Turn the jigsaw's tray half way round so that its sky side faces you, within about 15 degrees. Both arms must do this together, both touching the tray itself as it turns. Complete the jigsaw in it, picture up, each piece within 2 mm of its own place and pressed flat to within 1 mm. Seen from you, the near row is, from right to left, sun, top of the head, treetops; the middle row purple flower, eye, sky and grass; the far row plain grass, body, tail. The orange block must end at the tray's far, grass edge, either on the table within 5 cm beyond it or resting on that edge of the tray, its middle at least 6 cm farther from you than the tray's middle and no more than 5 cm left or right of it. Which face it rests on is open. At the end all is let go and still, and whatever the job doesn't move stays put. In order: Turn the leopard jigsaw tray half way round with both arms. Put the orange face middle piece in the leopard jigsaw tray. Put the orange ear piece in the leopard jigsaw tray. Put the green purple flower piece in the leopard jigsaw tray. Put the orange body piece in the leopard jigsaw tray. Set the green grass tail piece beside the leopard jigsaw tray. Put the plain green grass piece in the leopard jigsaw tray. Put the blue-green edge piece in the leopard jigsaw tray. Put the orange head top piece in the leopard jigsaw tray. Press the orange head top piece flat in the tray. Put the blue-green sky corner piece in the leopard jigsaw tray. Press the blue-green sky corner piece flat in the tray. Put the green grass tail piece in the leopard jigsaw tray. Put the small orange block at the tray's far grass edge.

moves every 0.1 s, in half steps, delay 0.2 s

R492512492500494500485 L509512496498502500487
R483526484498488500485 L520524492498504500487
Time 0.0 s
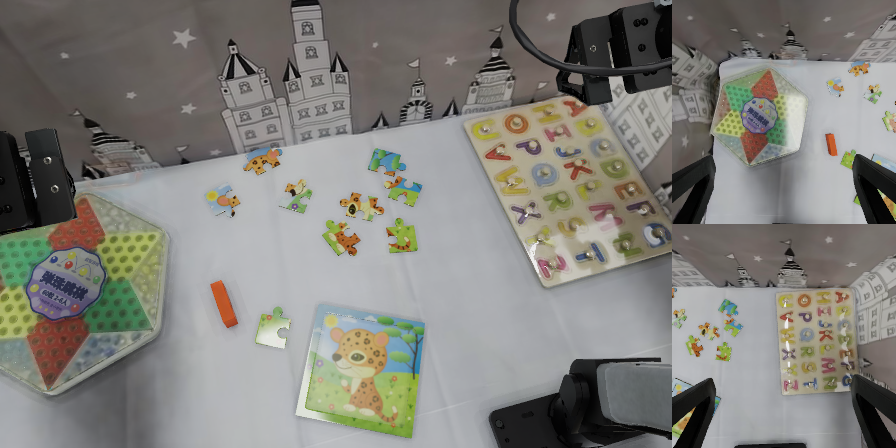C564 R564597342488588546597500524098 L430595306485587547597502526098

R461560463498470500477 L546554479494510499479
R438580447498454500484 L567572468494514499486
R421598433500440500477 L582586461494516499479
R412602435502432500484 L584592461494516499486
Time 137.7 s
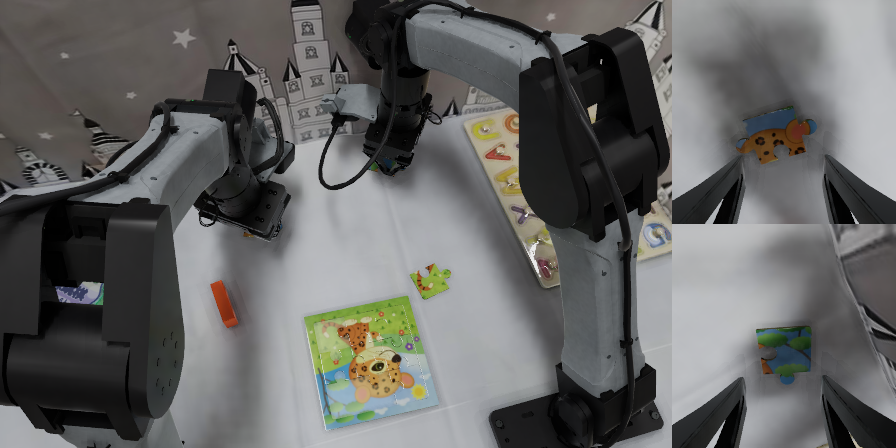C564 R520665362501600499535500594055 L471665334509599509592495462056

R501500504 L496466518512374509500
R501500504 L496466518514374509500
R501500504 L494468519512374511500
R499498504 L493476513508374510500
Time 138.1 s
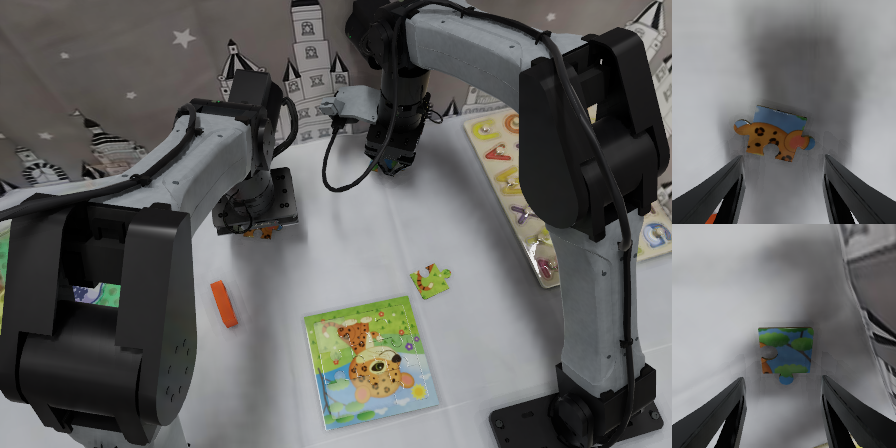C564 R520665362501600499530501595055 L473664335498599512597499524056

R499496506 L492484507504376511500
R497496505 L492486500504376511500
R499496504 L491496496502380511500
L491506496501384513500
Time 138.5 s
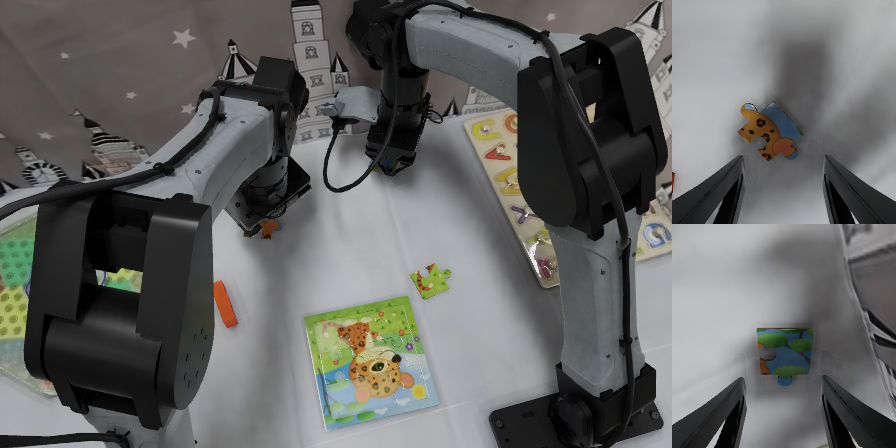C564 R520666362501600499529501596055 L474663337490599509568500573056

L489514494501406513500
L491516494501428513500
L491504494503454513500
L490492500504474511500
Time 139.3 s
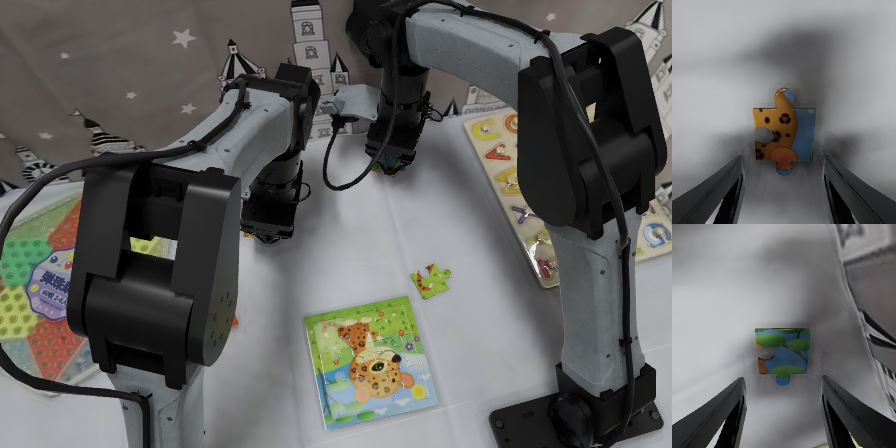C564 R520665363501600499529501596055 L475668336485599499510503599056

L491486502502498511500
L493488503503500507500
L496492499
L498496498
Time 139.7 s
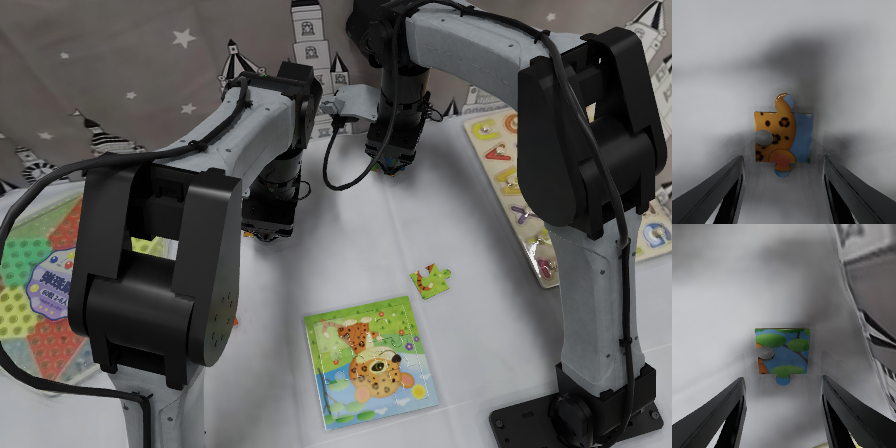C564 R520665363501600499529501596055 L474667336482598499508502600056

hold
hold
hold
L502504498
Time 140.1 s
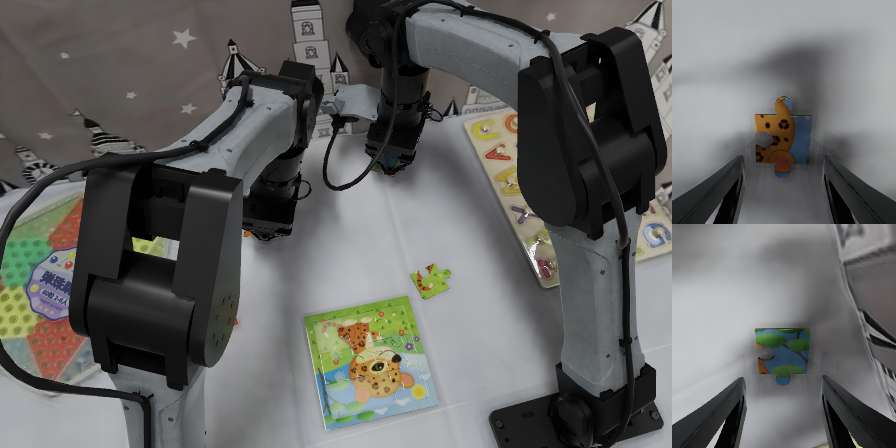C564 R520665363501600499529501596055 L473667336480598499508502600056

L502508498500504500500
L503514497
L502520498500506500500
L502520502
L503520507
L503518507
L501518504
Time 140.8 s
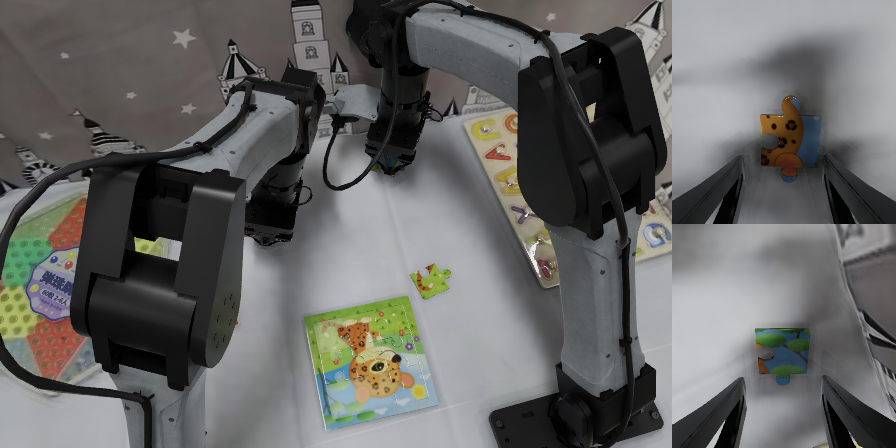C564 R520665363501600499529501596055 L474668335480598499509503600056

L501516504
L501514504
L501512504
L501512504
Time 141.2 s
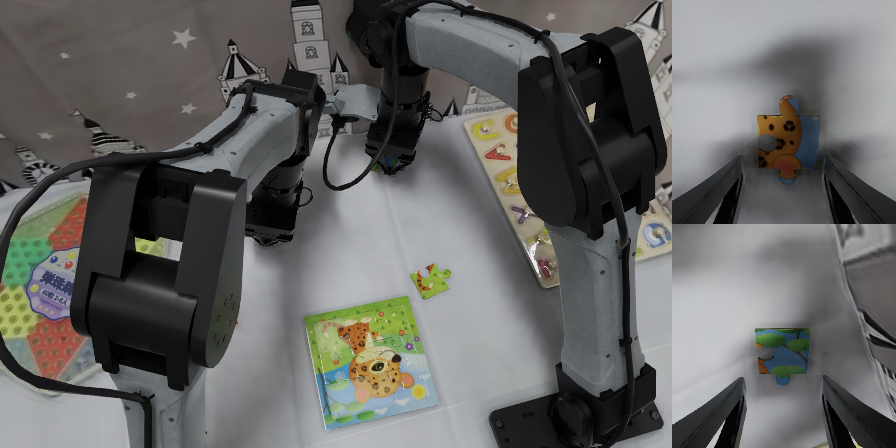C564 R520665363501600499529501596055 L474669335480598499509502600056

L500512502
L500510500
L500510500
L500506500
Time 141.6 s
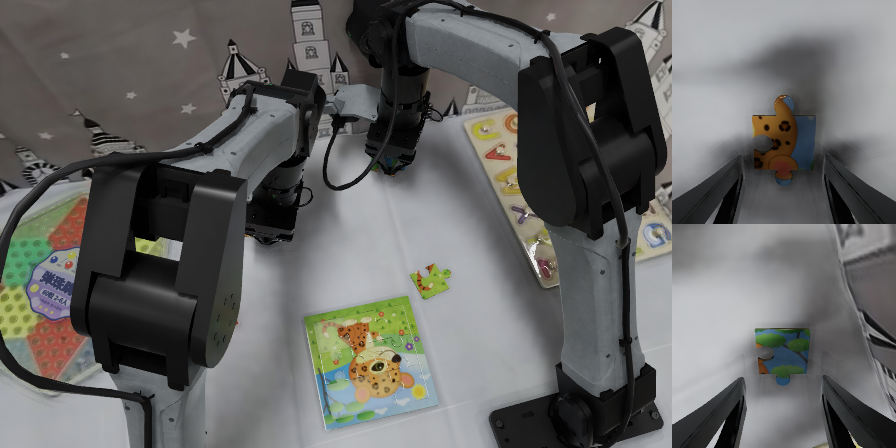C564 R520665363501600499529501596055 L474669336480598501510501599056

L500504500
L500504500
L500504500
L500504500
L500504500
L500504500
L500504500498500498472
L500504500500500498472
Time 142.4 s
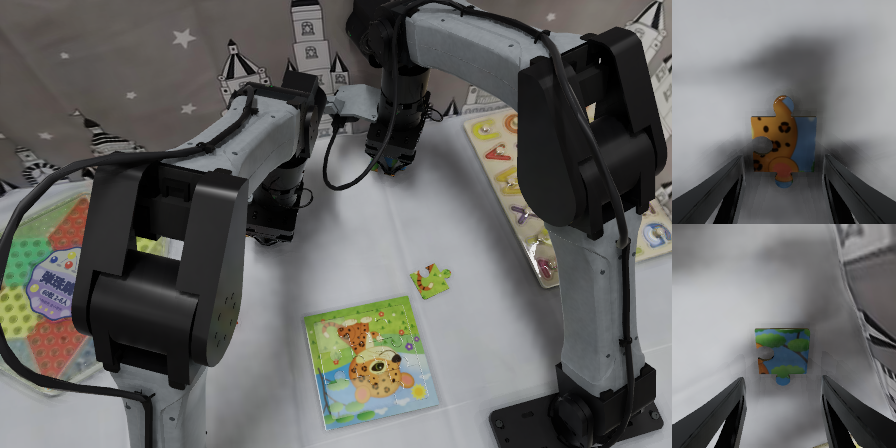C564 R520665363501600499529501596055 L474670336480598501511502599056

L499502494498500500484
L500502490496500499489
L500484490496500499489
L500466492496500499489
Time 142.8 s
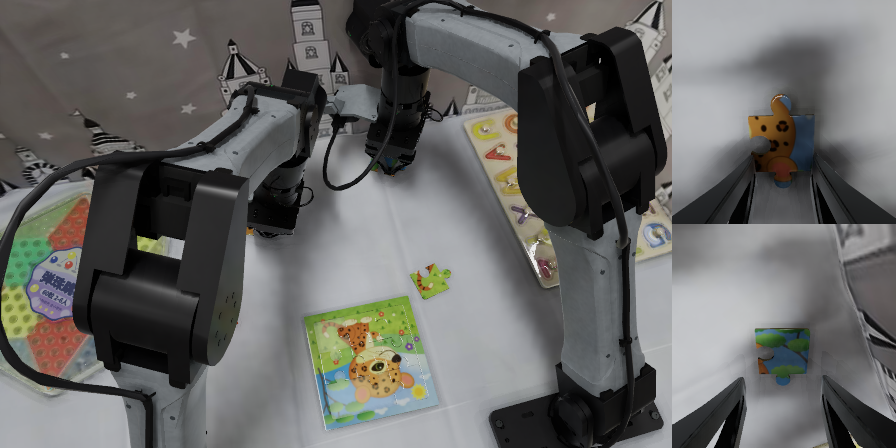C564 R520665363501600499529501596055 L474670337480598502511500599040

L503448488496504499490
L504432491498506498490
L514440483502528498490
L521448470505548497490
L533452452507574495490
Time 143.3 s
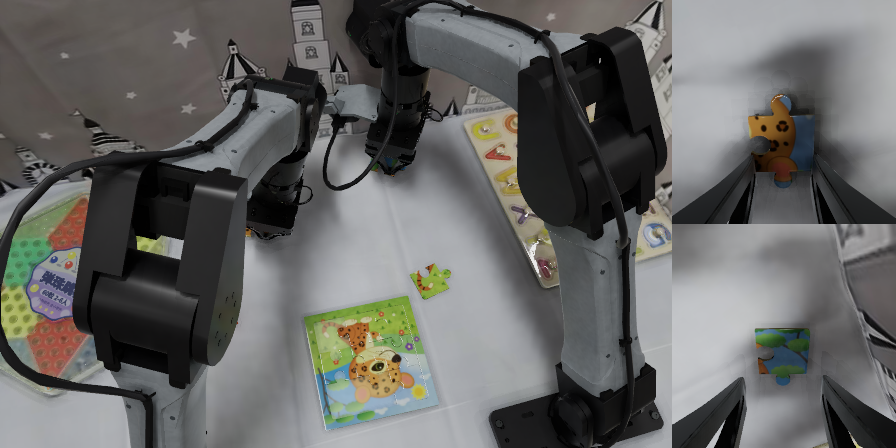C564 R520665363501600499529501596055 L474668335479598498513505599040

L542456450510592494490
L546458457512602490490
L551462462515608489490
L553464465515612489490
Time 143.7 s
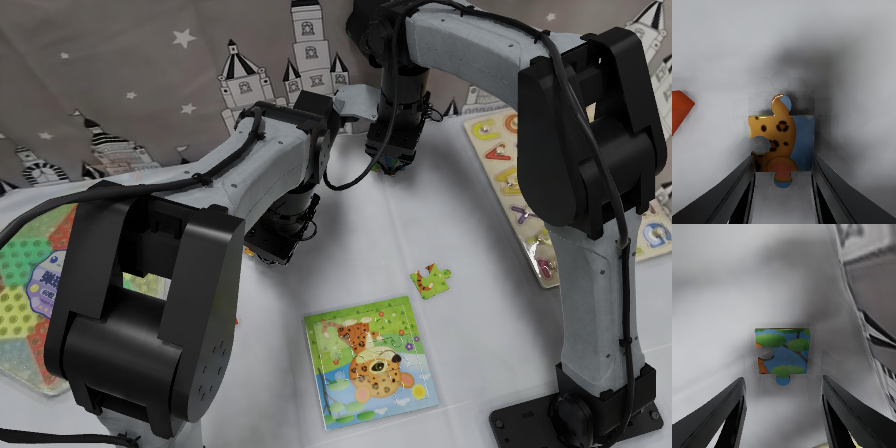C564 R520665363501600499529501596055 L476666325479598499540510591040

L555466463515614489490
L557466464515614487490
L558468462513614487490
L558470460513614487490
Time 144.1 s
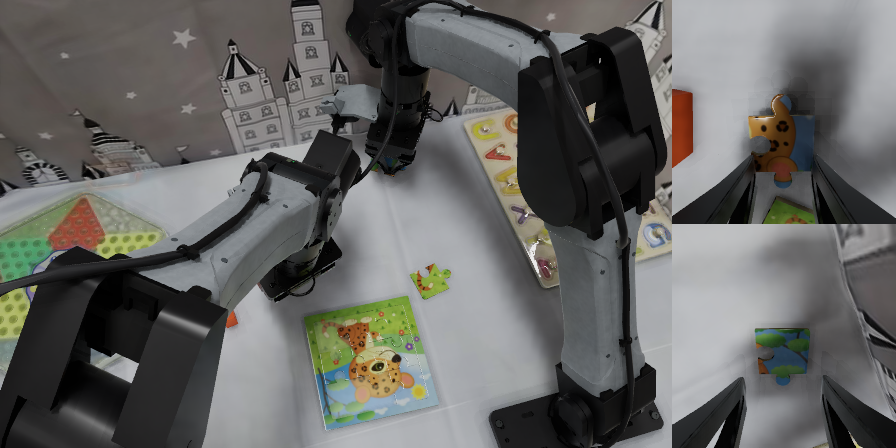C564 R520665363501600499529501596055 L483665313485599508585509551040

L560470458511614486490
L561472456511614486490
L561472454511614486490
L560472450512614484490
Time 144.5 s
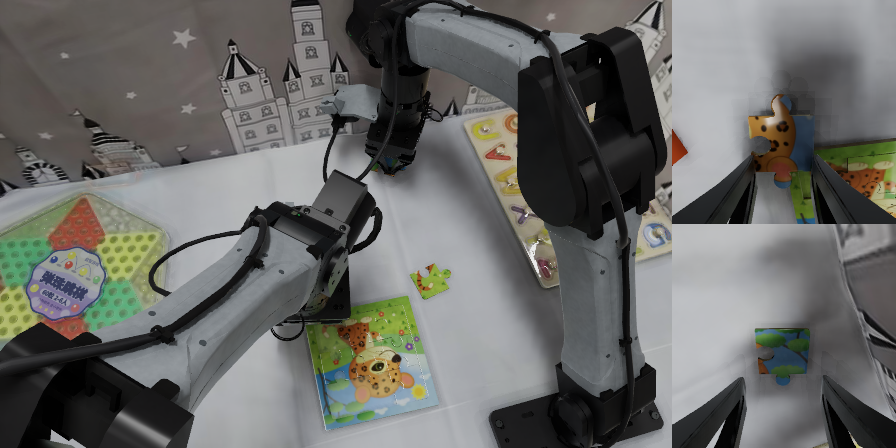C564 R520665363501600499529501596055 L489664302495599512600506498040

L561472448510614484490
L563472446510614484490
L564474444508614483490
L560486444505610485490
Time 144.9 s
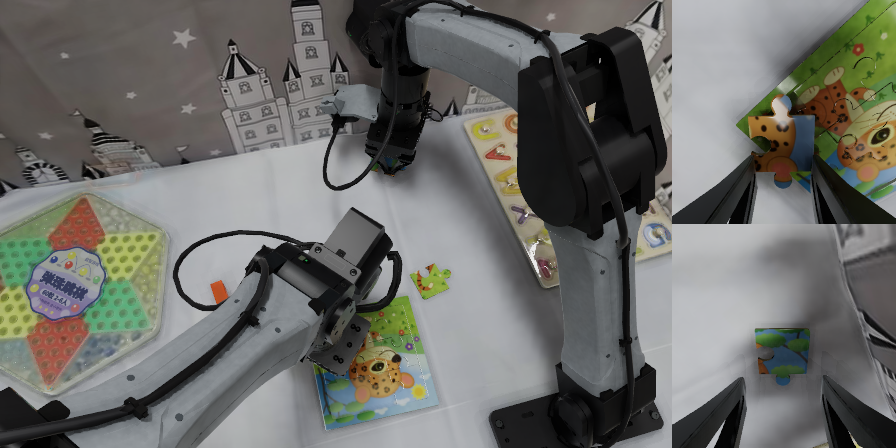C564 R520665363501600499529501596055 L494664293502599510587503451040

L556494443505606485490
L547502455505584485490
L541506470506564483490
L537498490508538481490
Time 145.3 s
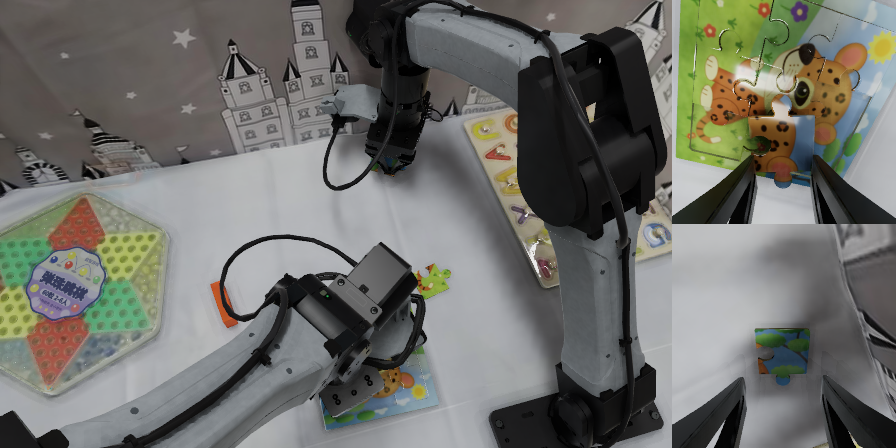C564 R520665363501600499529501596055 L501665282509600503543499410040

L537494500508522481490
L534488503506512481490
L530486505506506483490
L526486504503504484490
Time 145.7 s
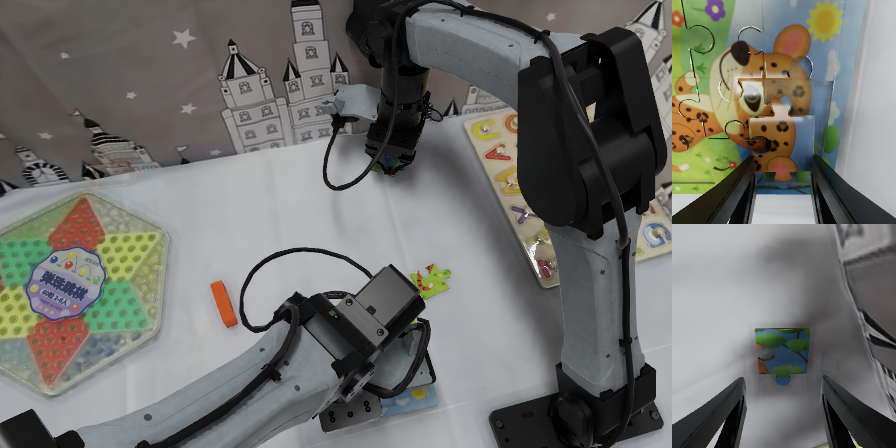C564 R520665363501600499529501596055 L503668278511599501525499403040

L524486503503502484490
L524484503503502486490
L524484503503502486490
L521484505503502486490
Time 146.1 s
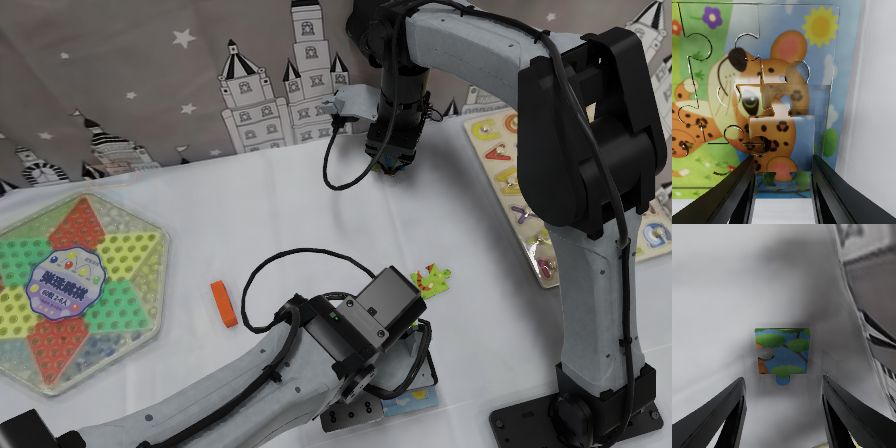C564 R520665363501600499529501596055 L503668278512599502523499403040

L517486506505500489490
L511488505504500493490
L505492503
hold
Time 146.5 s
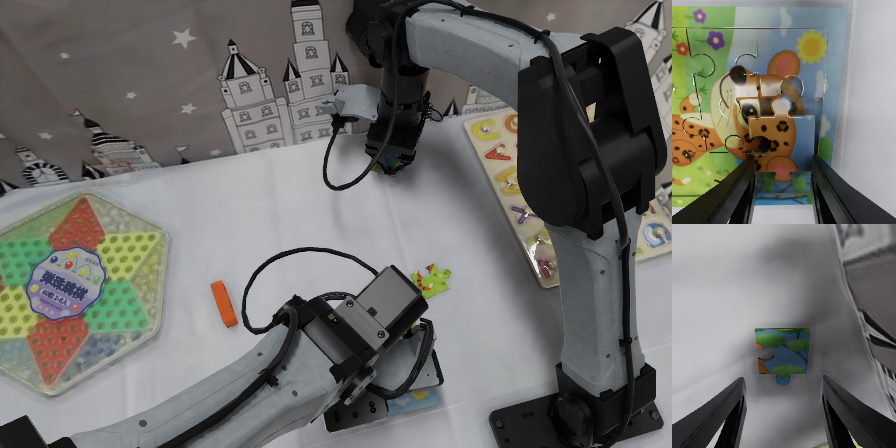C564 R520665363501600499529501596055 L506667278517599502522498403040

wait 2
L502502498
L507504497500502500490
L509506496
L509510496
L507512495500500502490
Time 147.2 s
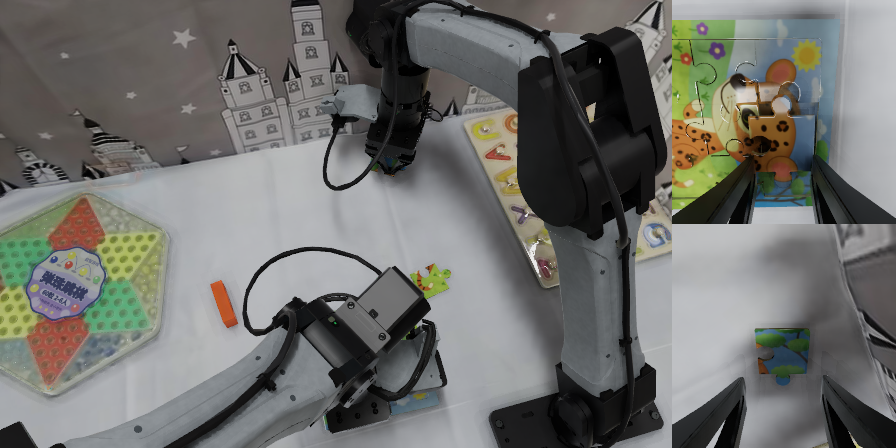C564 R520665363501600499529501596055 L507666278518598503521499402040

L505512495
L501514496
L497514497
L496512499
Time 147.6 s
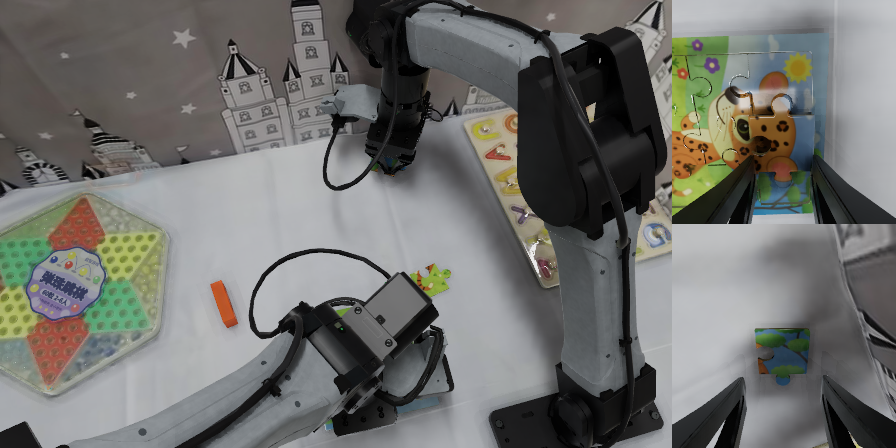C564 R520665363501600499529501596055 L509666278519598503519499402040

L494512499
L494512499
L494512499
L494510501
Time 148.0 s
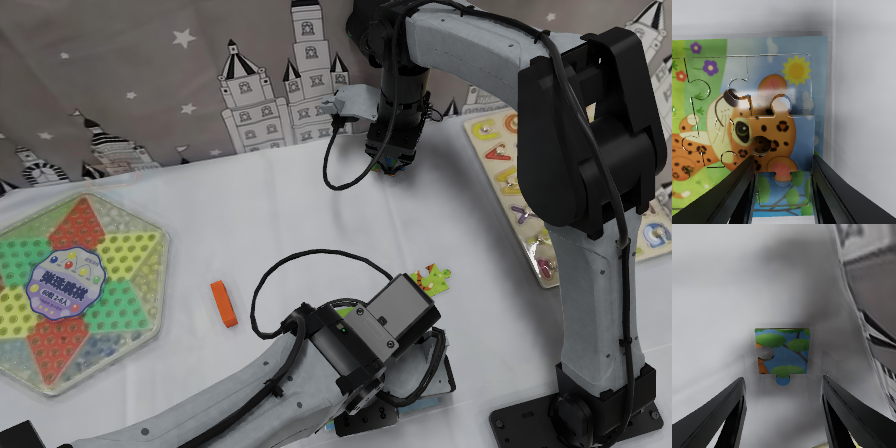C564 R520665363501600499529501596055 L509666277519598503520499402040

L494506501
L496504501
L496502501
L498502502
